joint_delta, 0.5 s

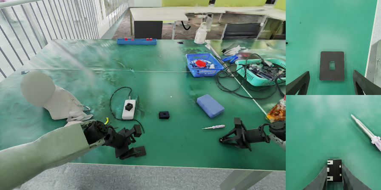R joints -9 -64 23 94 -30 -18 56, 538 -342 18, 26 70 -67, 92 -39 -6, 21. L joints 51 61 -74 -114 41 35 30, 485 94 45, 16 -62 -77, -98 -22 -2, 62. Torso joints -450. Base. Camera 155 61 624, 77 0 -64, -1 -100 0

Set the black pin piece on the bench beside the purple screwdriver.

R500503502497503503500524 L500495498506499495498501 B500500500
